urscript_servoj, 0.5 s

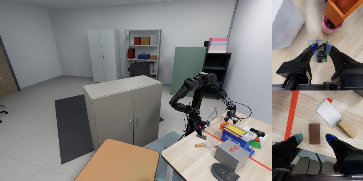R joints -14 37 -45 105 26 -29 -39, 165 -107 43, 41 13 -90, 30 -96 0, 69. L joints -15 -51 46 68 -27 -34 13, 262 215 31, 30 -40 -86, -81 -58 -1, 29. Camera 590 -1112 843, -76 52 -39, 56 83 0
servoj([-0.2530, 0.6506, -0.7775, 1.8388, 0.4581, -0.5127, -0.6880]) # right
rq_move(68) # right
servoj([-0.2577, -0.8861, 0.8002, 1.1786, -0.4716, -0.5920, 0.2332]) # left
rq_move(176) # left

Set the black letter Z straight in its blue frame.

rq_move(65) # right
servoj([-0.3200, -0.8803, 0.9300, 1.1321, -0.4995, -0.5470, 0.1793]) # left
rq_move(194) # left
